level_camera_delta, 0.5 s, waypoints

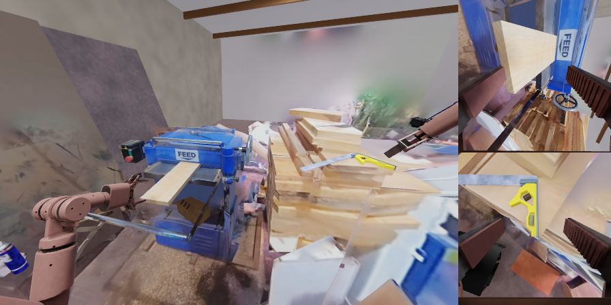R 556 208 483, -14 85 51, 93 -6 37, 80. L -385 430 590, 20 46 86, 10 -89 45, 80. Base. Camera 1366, 0 39 92, 100 1 0

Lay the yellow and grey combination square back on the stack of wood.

R499496500501500500501 L500500500500500500501 B500500500
